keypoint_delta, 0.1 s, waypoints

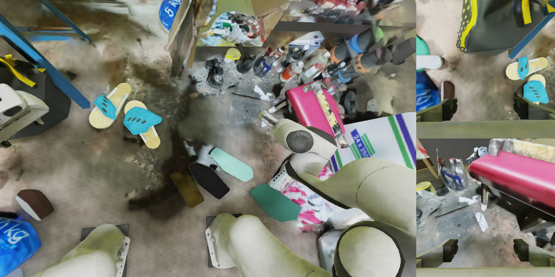R 449 666 233, 32 83 45, 84 -2 -55, 77. L -408 569 126, 0 100 -1, 70 1 72, 78. Camera 851, 20 95 23, 98 -21 0

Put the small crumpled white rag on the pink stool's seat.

R500581529498496507502500497 L500500499501500500500501501
